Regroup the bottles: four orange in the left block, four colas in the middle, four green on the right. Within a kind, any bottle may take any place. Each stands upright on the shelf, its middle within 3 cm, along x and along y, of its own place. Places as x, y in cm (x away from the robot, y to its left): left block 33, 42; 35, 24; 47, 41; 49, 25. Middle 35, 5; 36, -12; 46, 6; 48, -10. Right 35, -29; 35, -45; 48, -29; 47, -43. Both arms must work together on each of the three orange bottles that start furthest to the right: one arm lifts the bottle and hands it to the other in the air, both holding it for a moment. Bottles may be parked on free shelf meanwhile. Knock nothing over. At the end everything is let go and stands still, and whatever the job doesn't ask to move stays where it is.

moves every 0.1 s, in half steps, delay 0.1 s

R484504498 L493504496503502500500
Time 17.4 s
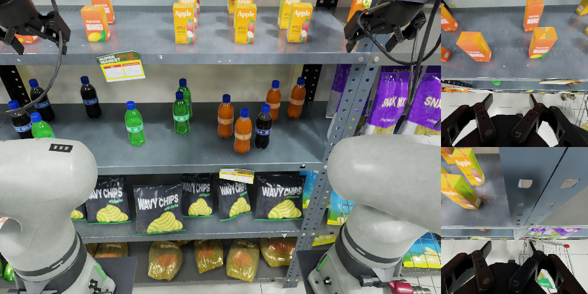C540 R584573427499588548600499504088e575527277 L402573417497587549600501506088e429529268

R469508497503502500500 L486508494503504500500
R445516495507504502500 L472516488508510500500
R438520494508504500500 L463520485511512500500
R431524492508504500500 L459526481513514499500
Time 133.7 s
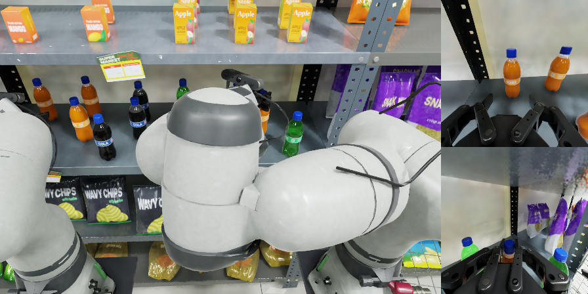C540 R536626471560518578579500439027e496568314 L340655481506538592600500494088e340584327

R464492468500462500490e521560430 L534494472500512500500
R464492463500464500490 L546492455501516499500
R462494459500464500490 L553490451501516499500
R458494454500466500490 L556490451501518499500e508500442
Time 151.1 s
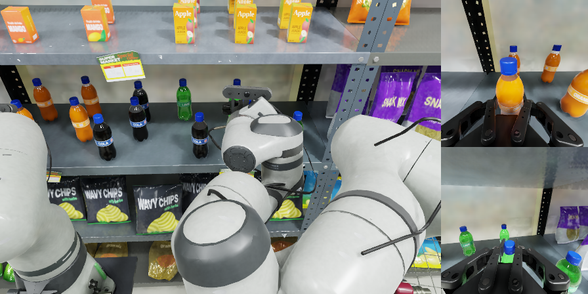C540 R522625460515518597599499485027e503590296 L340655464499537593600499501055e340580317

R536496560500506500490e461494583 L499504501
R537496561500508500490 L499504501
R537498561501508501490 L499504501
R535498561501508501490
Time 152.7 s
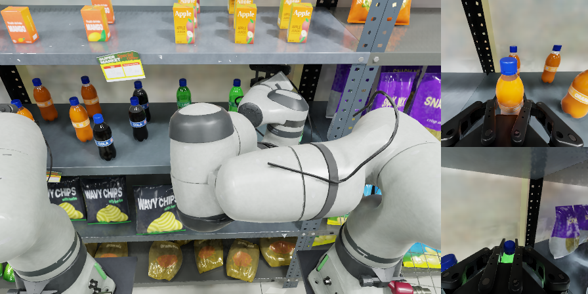C540 R549628498534518592594500465027e493591346 L340655465499537593600500501055e341582316

R508502514 L501504499
R504504510 L501504499
R504506507e501500513 L501504499
R506506509e503498514
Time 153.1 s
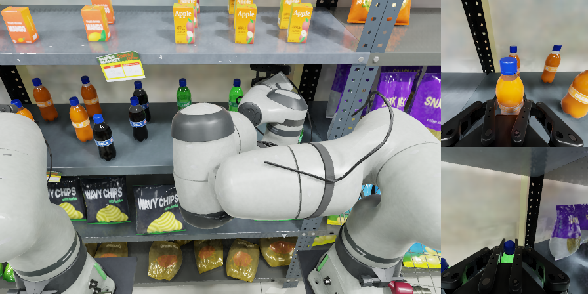C540 R551630502536518592593499464027e493593349 L340655465499537593600500501055e341582316

R503508509 L501504499
R500506506
R501504501
R500506503
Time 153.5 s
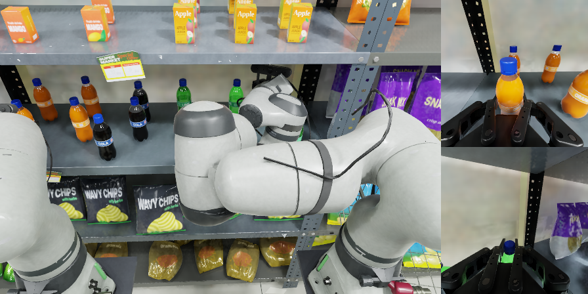C540 R551632502536518591593499463027e494593351 L340655465499537593600500501055e341582316

R500508503 L501504499
R500506503
R500504500
R500504500
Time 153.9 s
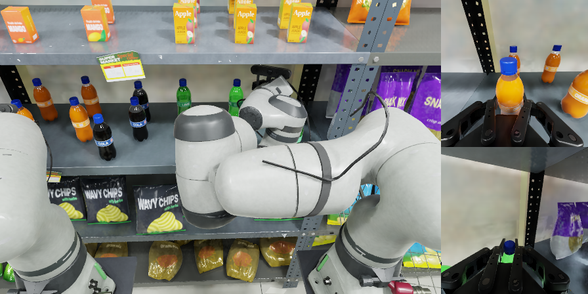C540 R551633503536517592593499464027e494595351 L340655465499537593600500501055e341582316

R500504500
R500504500
R500504500
R500504500
R500504500
R500504500
R500504500
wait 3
R500504500500502500524 L501502499499500499533
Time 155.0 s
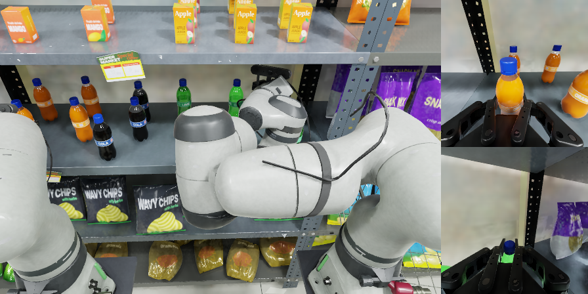C540 R551633503536517592593499464027e494595350 L340655465499537593600500501055e341582316

R500504500500502500524 L501502499499500499533
R500504500500500500524 L501502499497500500533
R500492500501498501516 L499494501501498501526
R503490500501500501507 L499490504501498501517
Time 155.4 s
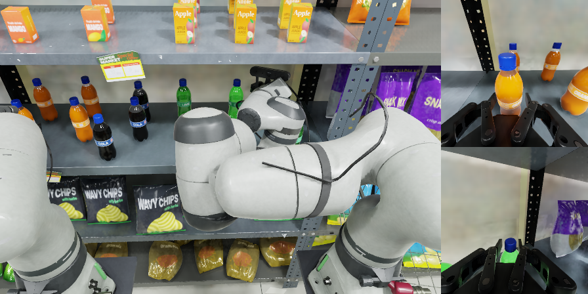C540 R551635503537518591593499463043e494596350 L340657464500538592600499501071e341582316

L500496503500500500508
R493500487 L499498496
R489500474 L499500487
R485500456 L500498475
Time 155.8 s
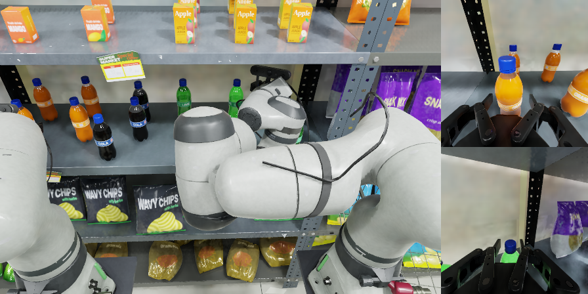C540 R551634502536517592593500463050e494595349 L340656464499538592600500501088e341581316

R481500446e492484446 L503498466
R477498439e494480436 L502498462e510506453
R474500436499500501500 L502500462e512508452
R471498436497498500500 L503498463
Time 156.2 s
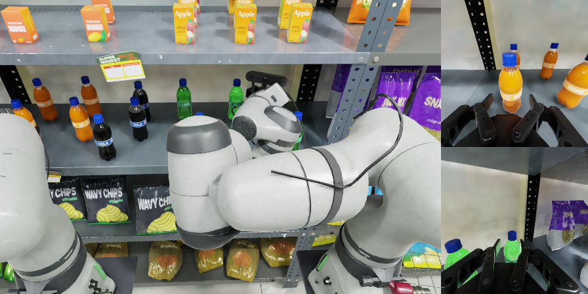C540 R547634493536518592593500463050e493593340 L340656459499538592600500501088e342581311

R471498433497496500500 L505496465
R467500435497496503500 L508496465
R467500437497496503500 L510498462
R465498439496496501500 L519496462503500500500
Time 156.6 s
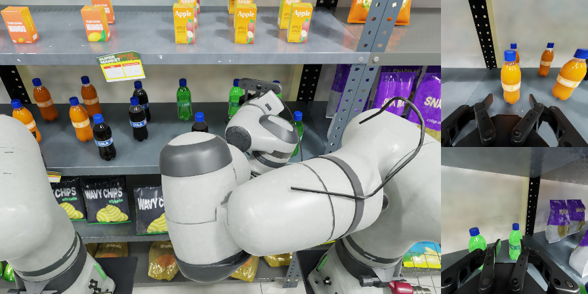C540 R539634479533520592594500467050e493589323 L341655451499538592600500501088e344582301

R465498439494494503500 L523494464
R463500439494494503500 L531492469506500500500
R464500440494496503500 L533490474
R463500442496496501500 L536492479504502501500
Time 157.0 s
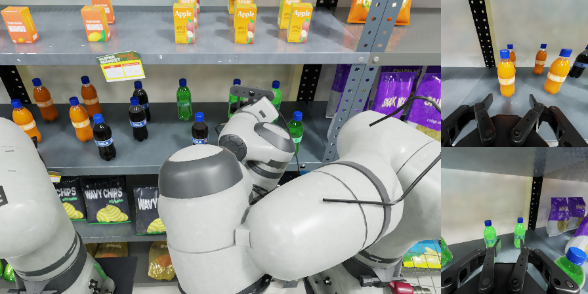C540 R530634466528524593596500471050e497584309 L346654444499536593600499501088e347582294

R460500439496496501500 L536490479
R460498442493494501500 L534490481504502501500
R460500444493496501500e539474437 L538488479506502500500e516508473
R457498447494496503500 L538488482506504500500
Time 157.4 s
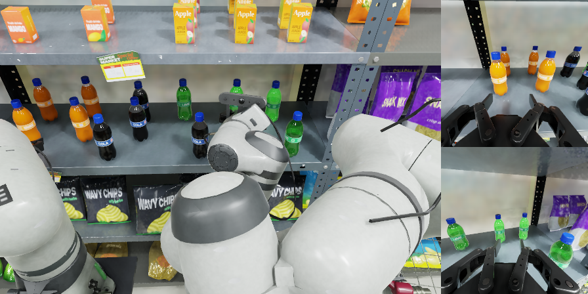C540 R521635455524528593597499475050e504580294 L353653440501534594600500499088e350583290

R457498450496496501500 L536488482506506500500
R453500449494494503500 L537486483503508500500
R453500451494496503500 L537486483503508500500
R448498458493496501500e540496458 L538484485504510501500
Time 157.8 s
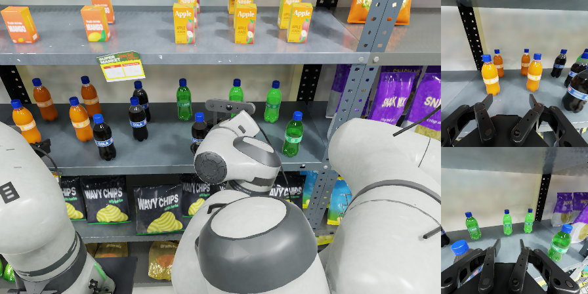C540 R511635444520532593598500479050e513576283 L361650437505532595600499495088e353584285

R444500460493498501500 L538486485506510500500e526512464
R438502465493498501500 L536486485504510499500
R438500471496498501500 L537482486504512499500
R438498479496498501500 L540480489506514500500
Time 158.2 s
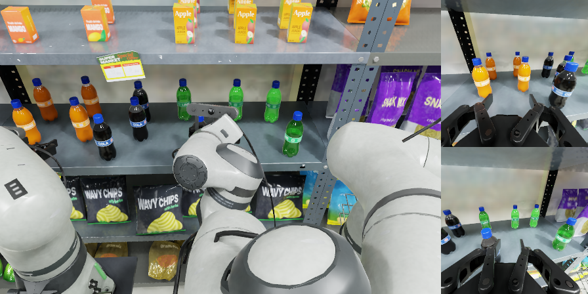C540 R500635436518536592598499481050e520576276 L368648434511529595599499488088e357585280

R435500485 L536482488506514500500
R432500494497500500500 L534482489506514500500
R431498501497500500500e484504513 L534484489504514499500
R432500510e473500524 L531484492504512499500
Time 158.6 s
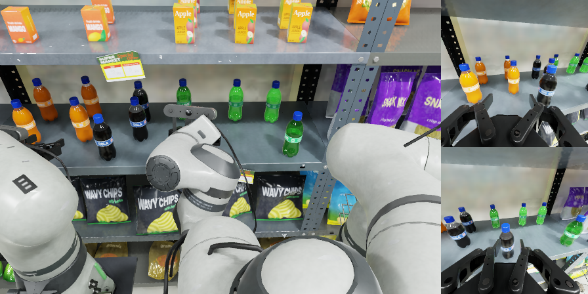C540 R487635433516539591599499483050e522577274 L376644432521527594598499478088e363587273

R432500522 L530482493504512499500
R437504533 L527482493504512499500
R442502540 L526484492503512500500
R451500550504502501500 L521484493504510501500
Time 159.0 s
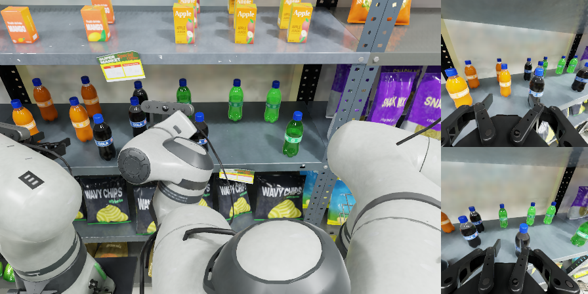C540 R472635437516540590599499483050e515579280 L383641431531524592595499468088e368589268

R455498557506504500500 L523486495503510500500
R467500566507506499500 L521486496504510499500
R474500568507506499500e458516560 L520488495503510500500e520514486
R482498570509504497500e461510560 L517488495503508500500
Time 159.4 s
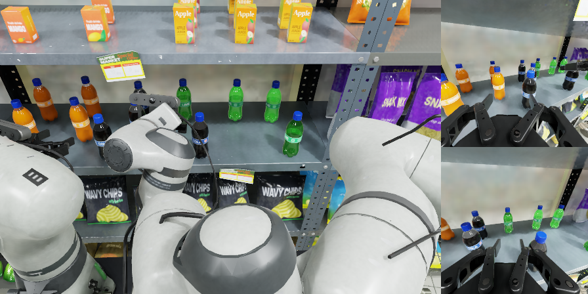C540 R465635447518537591598500481050e508584289 L387639430537523590592499462088e372590265

R486496572510504499500 L516490496501508499500
R492498569508504500500 L516490496501508499500
R494500568510504499500 L514488497503508500500
R498498558507506499500 L511490497503506500500
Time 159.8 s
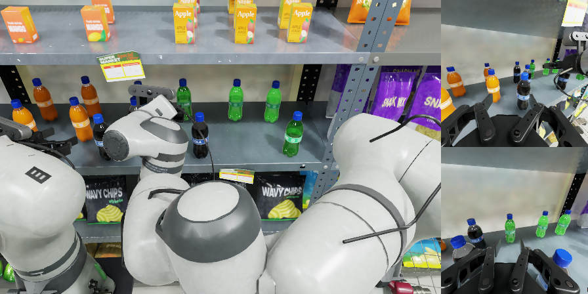C540 R462635461521531593597499478050e501588301 L391637429543521588590499456088e374591263

R497496554507506499500e481502549 L513490496503506497500
R498496547507504499500e482492545 L511492497501506499500
R499496545507504499500 L510492496503506500500e499492499
R499498545507504499500 L511490497503506500500e496488501
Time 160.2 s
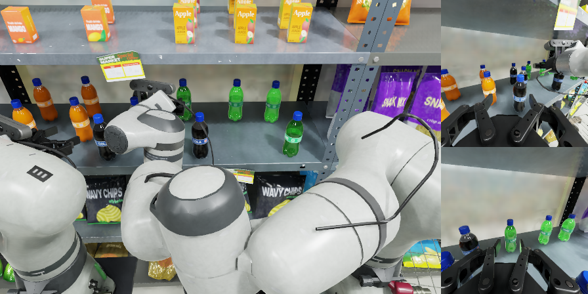C540 R462634474525525593597499474050e497591311 L394636428548519586587499451088e376592262

R499500542507504499500 L514492497501508499500
R500500528e491492528 L509496497
R501498521503502500500e490476524 L504496499
R498496518 L506496500500502500500
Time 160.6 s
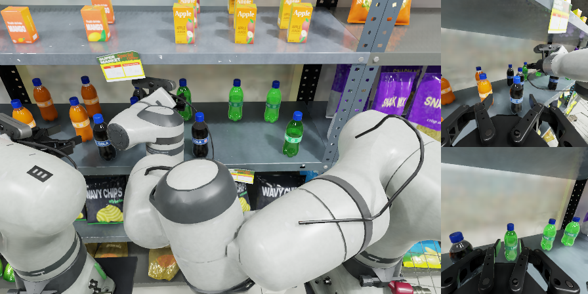C540 R463634481528521594596499472050e495594318 L396634427551519584585499448088e376591262

R500500523503502500500 L510494499501504499500
R501504524 L507496499500504500500
R500500517504502499500e495490521 L504494499503504500500e496492501
R498498510e496476516 L501496499
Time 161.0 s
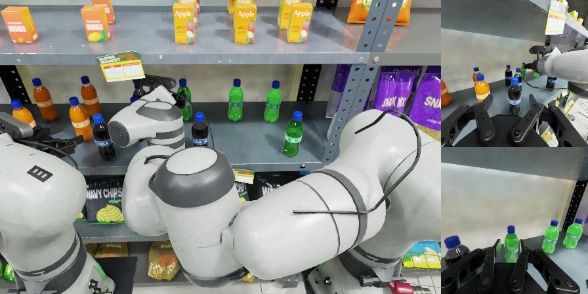C540 R463634485529519594596499471050e494592321 L398634427553518583584499446088e376591262

R500498511 L501498499
R500500514501500501500 L501500499
R503504517 L503498500500502500500
R500502511503500500500e496486516 L503498500
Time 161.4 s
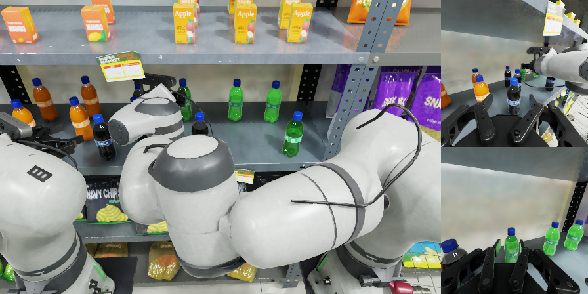C540 R463634487530518594595499470050e493589324 L399633427554517582583500445088e375590262

R500498506e496478513
hold
hold
R500506500
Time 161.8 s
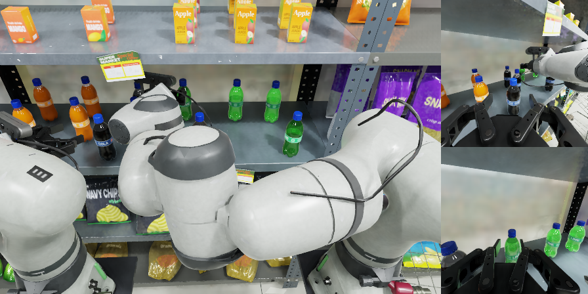C540 R463633488530517594595499470050e493587326 L399633427555517582583499444088e375590262

hold
hold
hold
hold
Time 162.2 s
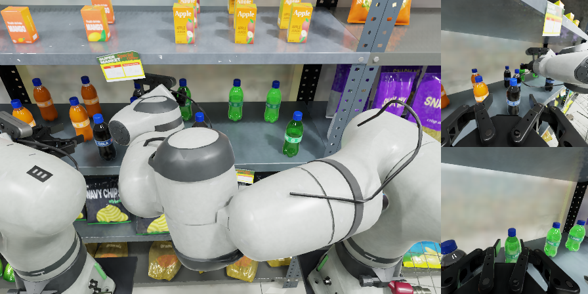C540 R463634488530517594595500470050e493588326 L399633427555517582583499444088e375590263

R504500513
R508500526
R509500535
R508500537e497486537
R507500530e495482532
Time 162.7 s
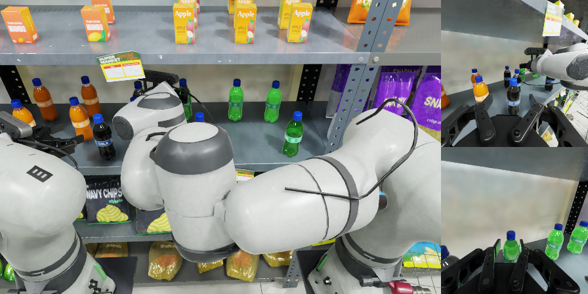C540 R465634493530517594595500470050e492588330 L399633427555517582583499444088e375590263

R505500526
R504502524
R504504521
R501502513
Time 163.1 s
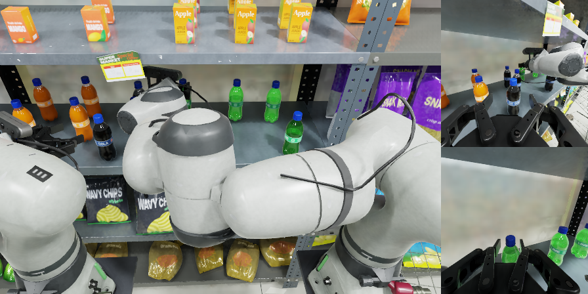C540 R467634498530517594595500470050e492586335 L399633427555517582583499444088e375590263

R501500510e498482516
R501500510e500478517
R503500511
R503500514
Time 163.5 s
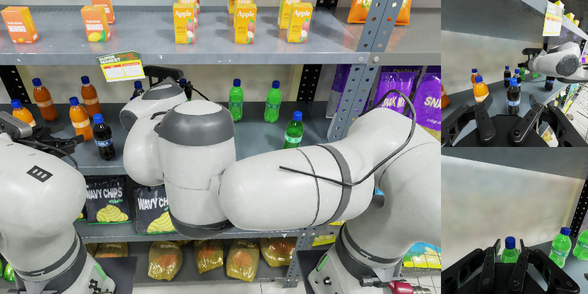C540 R467634500530517594595500470050e492584337 L399633427555517582583499444088e375590263

R500504511
R501502513
R501502510
R500502506e500488508
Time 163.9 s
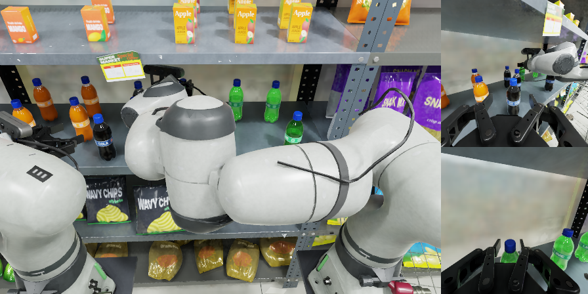C540 R468634502530517594595500470050e492584340 L399633427555517582583499444088e375590263

R499500499e500488503
hold
hold
hold
